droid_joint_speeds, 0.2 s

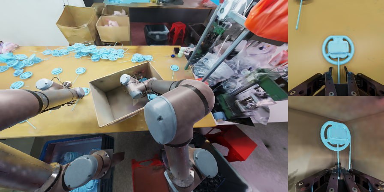R joints 116 -54 97 -135 -127 191, 588 -39 39, 29 -52 -80, 18 -80 58, 3. L joints 109 -65 115 -153 -98 -151, 523 593 19, 25 -5 -97, -17 -98 0, 36. Camera 75 18 755, 51 -5 -86, -5 -100 3

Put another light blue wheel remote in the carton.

[0.06, -0.08, 0.00, 0.14, 0.00, 0.08, 0.77, 0.00, 0.00, 0.00, 0.00, 0.00, 0.00, 1.00]
